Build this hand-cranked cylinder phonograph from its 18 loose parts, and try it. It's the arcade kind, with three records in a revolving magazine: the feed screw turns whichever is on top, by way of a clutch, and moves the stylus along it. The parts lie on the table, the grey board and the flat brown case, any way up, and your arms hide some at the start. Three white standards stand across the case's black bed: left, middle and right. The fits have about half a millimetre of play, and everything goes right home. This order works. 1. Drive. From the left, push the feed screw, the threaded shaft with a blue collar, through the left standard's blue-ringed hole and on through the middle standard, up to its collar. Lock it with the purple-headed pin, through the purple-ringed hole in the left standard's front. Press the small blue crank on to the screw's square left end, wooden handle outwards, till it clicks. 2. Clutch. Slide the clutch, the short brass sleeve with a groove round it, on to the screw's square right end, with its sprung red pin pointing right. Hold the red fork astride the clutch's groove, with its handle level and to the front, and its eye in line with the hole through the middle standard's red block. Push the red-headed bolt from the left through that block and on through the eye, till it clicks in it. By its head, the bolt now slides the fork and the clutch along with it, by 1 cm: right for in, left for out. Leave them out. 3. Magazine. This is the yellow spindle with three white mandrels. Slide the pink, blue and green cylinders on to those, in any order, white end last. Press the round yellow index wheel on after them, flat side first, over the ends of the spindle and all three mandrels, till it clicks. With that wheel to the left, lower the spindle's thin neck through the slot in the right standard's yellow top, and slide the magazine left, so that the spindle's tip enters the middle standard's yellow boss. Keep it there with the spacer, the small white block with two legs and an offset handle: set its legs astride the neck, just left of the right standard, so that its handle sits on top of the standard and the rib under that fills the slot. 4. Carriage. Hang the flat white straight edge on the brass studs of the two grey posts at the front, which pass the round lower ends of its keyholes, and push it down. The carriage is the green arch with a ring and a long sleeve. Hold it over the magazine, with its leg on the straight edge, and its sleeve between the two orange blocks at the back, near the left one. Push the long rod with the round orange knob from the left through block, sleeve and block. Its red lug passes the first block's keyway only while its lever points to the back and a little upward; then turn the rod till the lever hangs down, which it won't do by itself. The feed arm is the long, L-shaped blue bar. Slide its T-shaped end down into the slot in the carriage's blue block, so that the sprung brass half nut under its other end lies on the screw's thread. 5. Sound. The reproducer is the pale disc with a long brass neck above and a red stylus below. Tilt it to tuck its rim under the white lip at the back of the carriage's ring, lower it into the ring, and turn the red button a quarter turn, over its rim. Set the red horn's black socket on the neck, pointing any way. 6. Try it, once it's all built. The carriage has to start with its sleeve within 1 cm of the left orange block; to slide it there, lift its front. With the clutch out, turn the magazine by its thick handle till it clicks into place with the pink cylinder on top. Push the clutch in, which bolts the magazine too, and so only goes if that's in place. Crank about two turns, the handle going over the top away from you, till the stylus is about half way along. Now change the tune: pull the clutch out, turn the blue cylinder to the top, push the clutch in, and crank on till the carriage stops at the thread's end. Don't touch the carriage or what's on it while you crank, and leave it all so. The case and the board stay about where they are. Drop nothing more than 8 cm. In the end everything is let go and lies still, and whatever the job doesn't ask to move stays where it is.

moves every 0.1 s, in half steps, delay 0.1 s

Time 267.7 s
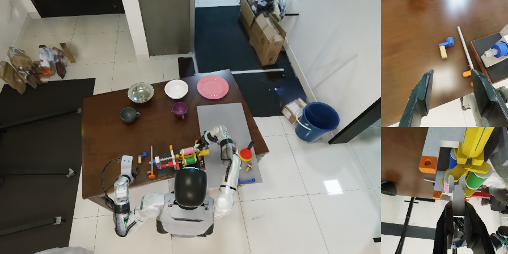C559 R512771380441581492522507403014e547723340 L432771353511561579599500487049e434755280

R513548475486496491490
R513550473486496491490
R513552471484496491490
R513554469483494489490
R513554467481494489490
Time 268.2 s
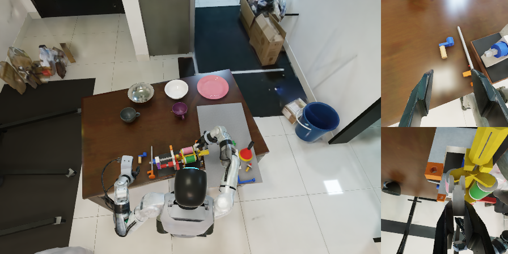C559 R512774381441580494521508403014e546726340 L432771353511561579599500487049e434755280

R511542481490498492490
R513546477488498491490
R513546473485498489490
R513544471483496489490
R513542469483496489490
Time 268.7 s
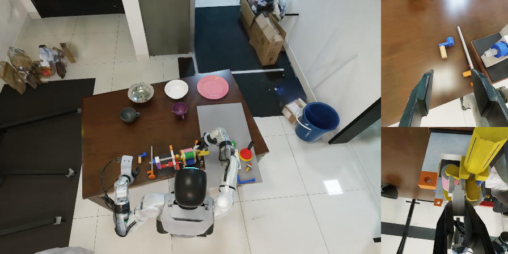C559 R512777381441580493521508403013e546728340 L432771353511561579599500487049e434755280

R515540469483496489490
R515538467483494489490
R517536469483494489490
R517536469483494489490
R515538467483494489490
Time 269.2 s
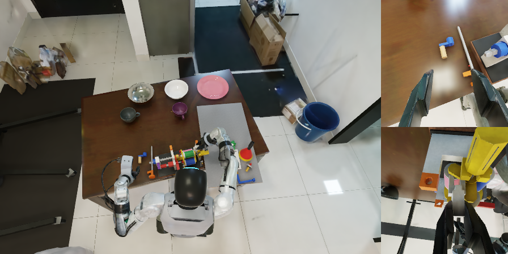C559 R512777381441580494521508403013e545729340 L432771353511561579599500487049e434755280

R515538467483494489490
R515538467483496489490
R517536469483496489490
R515530469483496489490
R515520471483494489490
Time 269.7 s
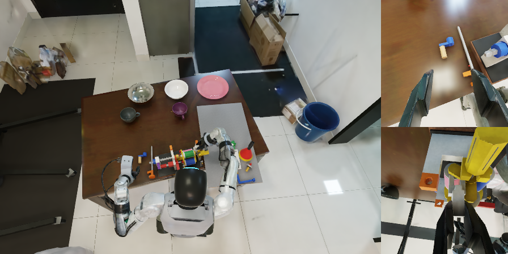C559 R512777381441580494520508402013e546729340 L432771353511561579599500487049e434755280

R515522471483494489490
R513514473486494491490
R511508471486492491490
R511510473486494493490
R511506477488494493490
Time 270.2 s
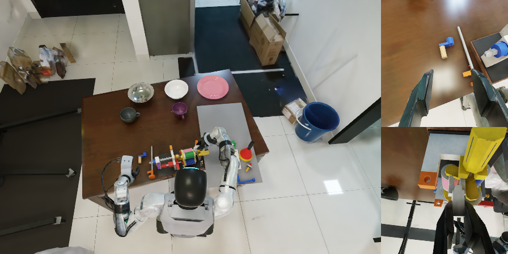C559 R512776381442581493521506402013e546727340 L432771353511561579599500487049e434755280

R509502482490496492490
R509504482490496494490
R509514486492496494490
R507520488494498494490
R510526490494498494490
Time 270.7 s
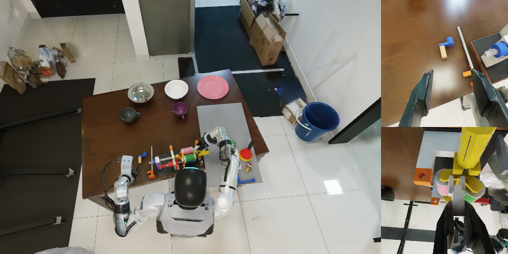C559 R513775379443581489522503403013e546726340 L432771353511561579599500487049e434755280

R507530488494498496490
R507534488494498494490
R509536486492498494490
R509540484490498492490
R509542484490498492490
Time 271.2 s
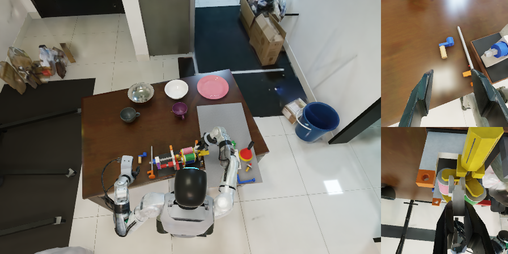C559 R512776380442581491523506403013e545728340 L432771353511561579599500487050e434755280

R511544477488498491490
R513544471486498491490
R515540469484496491490
R515538469483496489490
R515536471483496489490
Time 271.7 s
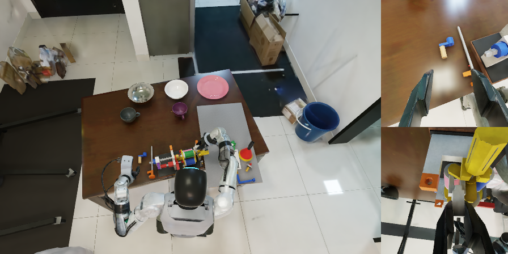C559 R512777381441580494521508402013e545729340 L432771353511561579599500487050e434755280

R513538469483494489490
R515536469483496489490
R515538469484496491490
R515536469484496491490
R515536469483494489490
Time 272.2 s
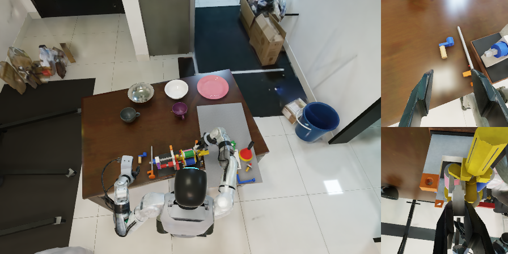C559 R512777381441581494521508402013e545729340 L432771353511561579599500487050e434755280

R515538467483494489490
R515536469484494491490
R515538469484494491490
R515528471484496491490
R513520471484496491490
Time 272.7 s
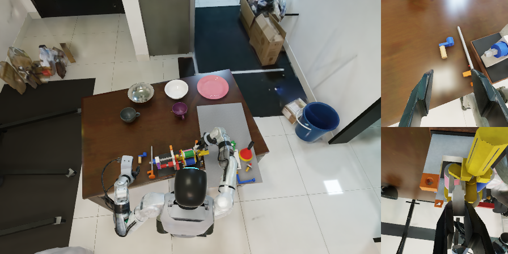C559 R512777381441580493521508403013e545730340 L432771353511561579599500487050e434755280

R513522471484496491490
R513514473486496491490
R511508475488494491490
R511510475488494491490
R509506480490494492490
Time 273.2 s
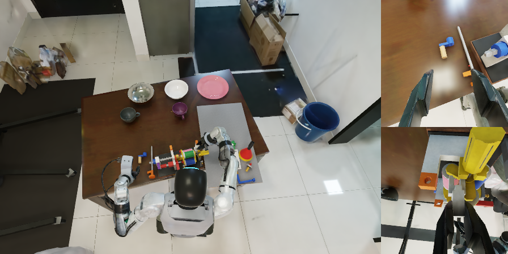C559 R513776381442581492520505402013e545728340 L432771353511561579599500487050e434755280

R507502482490494494490
R505504484492496494490
R506512492496498496490
R504518496
R504520498
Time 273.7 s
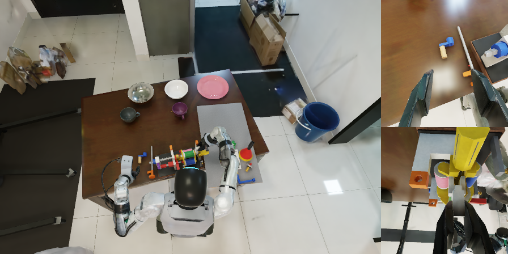C559 R513776378444582487524501403013e545727340 L432771353511561579599500487050e434755280

R506526496
R506530496496502496490
R506534496496502494490
R506538496496504494490
R506542496496504494490
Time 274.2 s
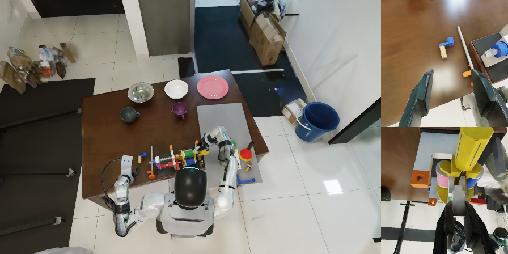C559 R513776379443581487525502403014e545729340 L432771353511561579599500487050e434755280

R506546492496504494490
R508548490494504492490
R505548488494504492490
R508546490494504490490
R500500500500500500490
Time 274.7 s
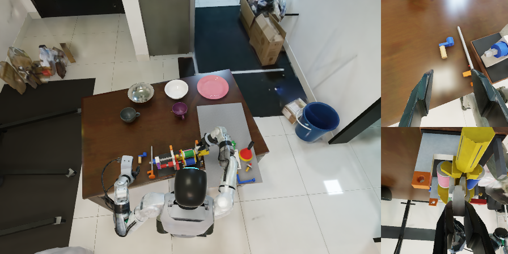C559 R513776379442581487525503403014e545729340 L432771353511561579599500487050e434755280

hold
R500506496
R502508494
R503510488496500496490
R505510480494500494490
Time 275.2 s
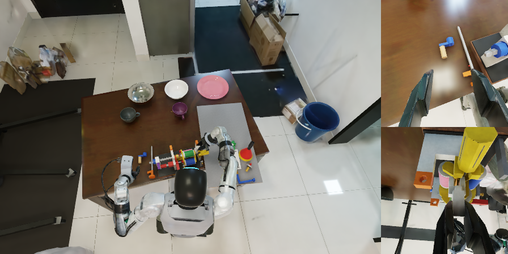C559 R513776379442581489524504403013e545729340 L432771353511561579599500487050e434755280

R505512478492498492490
R507514486494498492490
R512512493498500492490
R512516489496500492490
R509520486494498492490
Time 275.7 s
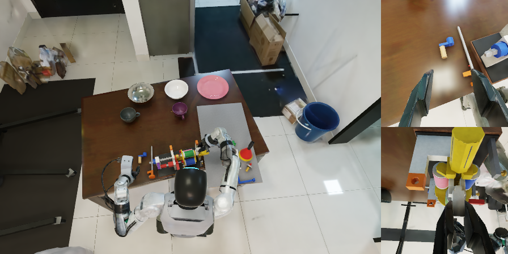C559 R514776377443581487523500403013e547726340 L432771353511561579599500487050e434755280

R499514488494496496490
R492508490496494500490
R492504496498498502490
R490500500502498502490
R496500502502500502490
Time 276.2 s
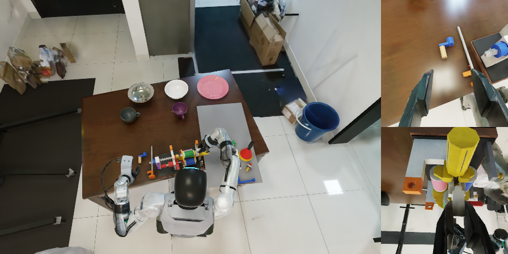C559 R514777376445582485524499403014e547727340 L432771353511561579599500487050e434755280

R502500504502502500490
R502502500500500498490
R502506494
R502510494
R500514496
